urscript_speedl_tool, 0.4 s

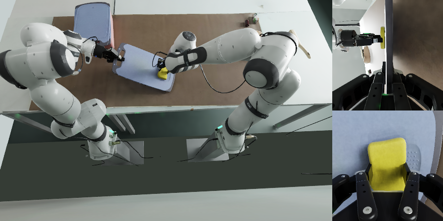R -7 983 653, -36 93 5, 92 37 -15, 51. L -258 905 683, 91 40 -11, -40 91 5, 9. Camera 1041, 1 93 36, 100 -1 0

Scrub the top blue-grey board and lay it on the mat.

speedl(in_tool([-0.184, -0.016, 0.015, 0.04, -0.05, 0.04]), a=5) # right
rq_move(222) # right
speedl(in_tool([0.001, 0.000, 0.000, 0.00, 0.01, 0.01]), a=5) # left
rq_move(255) # left
